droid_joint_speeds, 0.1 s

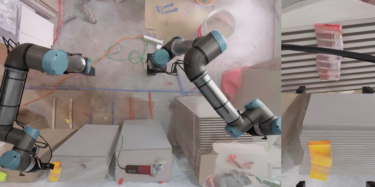R joints 75 -82 85 -122 -80 -12, 686 -357 186, 51 4 -86, 0 100 4, 80. L joints 128 -71 70 -103 -100 43, 491 840 140, 29 0 -96, 10 99 3, 77. Camera 245 186 1183, 0 2 -100, 1 100 2

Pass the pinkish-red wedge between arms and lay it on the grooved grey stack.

[0.00, 0.00, 0.00, 0.00, 0.00, 0.00, 0.07, 0.02, 0.00, 0.10, -0.09, 0.00, 0.02, 0.13]
